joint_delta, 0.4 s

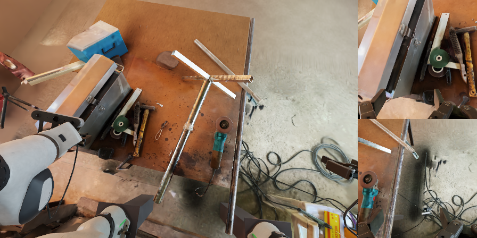R joints -6 -65 -7 -162 0 125 -9, 348 -445 413, 50 2 -87, -4 -100 -4, 88. L joints 9 -55 -3 -164 15 134 6, 375 472 365, 41 27 -87, -5 -95 -32, 78. Camera 266 43 934, 33 5 -94, 9 -100 -3

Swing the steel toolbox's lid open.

L657634326508699618372501
